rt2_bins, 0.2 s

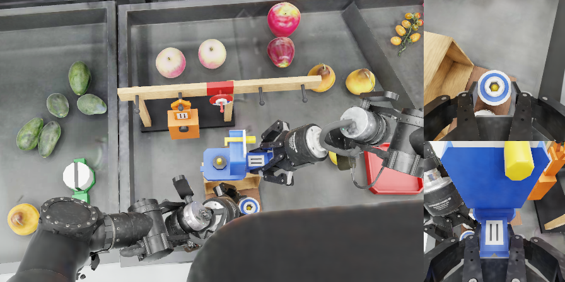R 344 -52 209, 0 62 -79, 100 0 0, 39. L 268 -42 63, 23 -52 -83, -91 -41 0, 52. Camera 101 48 1053, 33 0 -94, -1 -100 0

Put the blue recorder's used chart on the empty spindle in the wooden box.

0 128 128 128 128 128 128 255 128 128 122 128 128 128 122
